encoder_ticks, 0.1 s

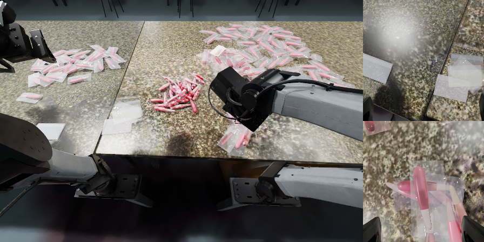R joints 40 68 48 -58 36 80, 227 -197 127, 50 -33 -80, -66 -74 -11, 73. L joints 36 76 99 -84 7 11, 233 406 314, 46 19 -87, 39 -92 1, 98. Camera -90 0 548, 55 3 -83, 4 -100 -2
2506,2821,2593,1386,2453,2963,73,2456,2913,3179,1087,2123,2172,98

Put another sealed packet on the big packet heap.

2508,2838,2581,1381,2468,2964,71,2456,2913,3179,1087,2123,2172,98
